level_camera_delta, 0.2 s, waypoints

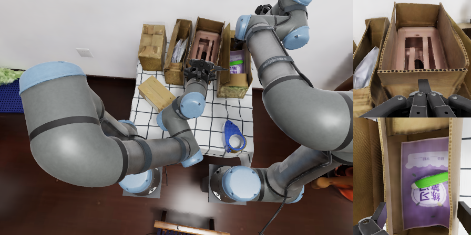R 297 783 589, -32 95 4, 94 32 -13, 88. L 104 766 488, 18 54 82, 98 0 -21, 1. Camera 966, 0 95 32, 100 0 0

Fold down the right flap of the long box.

R481529503495500463455 L500500500500501499501
